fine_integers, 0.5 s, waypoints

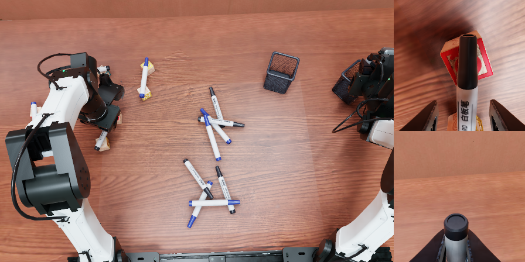R 492 -413 114, 93 -12 -33, -13 -99 0, 14. L 374 301 48, 0 1 -100, -39 -92 0, 40. Camera 29 32 896, 35 2 -94, -3 -100 -3
49223,-41313,11350,24994,-1624,17674,1418,37399,30084,4825,-30743,6209,62,3994

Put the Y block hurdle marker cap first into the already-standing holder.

49193,-41297,11330,25001,-1613,17660,5478,37087,30084,4305,-30828,6074,374,0
